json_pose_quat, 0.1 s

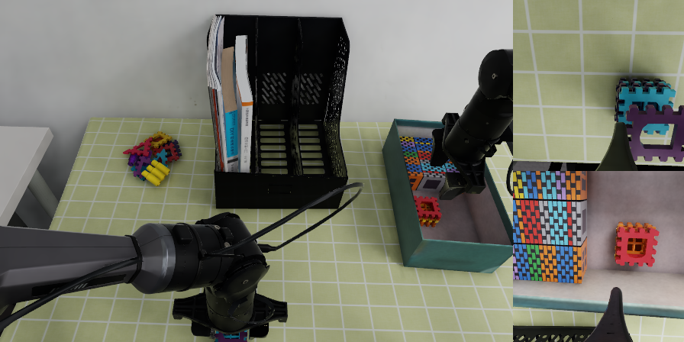R 353 -284 138, 7 0 -100, -100 3 -7, 62. L 125 63 68, -2 2 -100, -1 -100 -2, 47. Camera -55 34 629, 65 -1 -76, 1 -100 1
{"right": {"position": [0.353, -0.284, 0.138], "rotation": [0.024, -0.696, 0.717, -0.024], "gripper": 0.062}, "left": {"position": [0.125, 0.063, 0.068], "rotation": [0.010, -1.000, 0.004, 0.008], "gripper": 0.047}}

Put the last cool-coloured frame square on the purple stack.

{"right": {"position": [0.329, -0.246, 0.138], "rotation": [0.022, -0.758, 0.651, -0.024], "gripper": 0.063}, "left": {"position": [0.123, 0.067, 0.047], "rotation": [0.013, -1.000, 0.004, 0.009], "gripper": 0.035}}
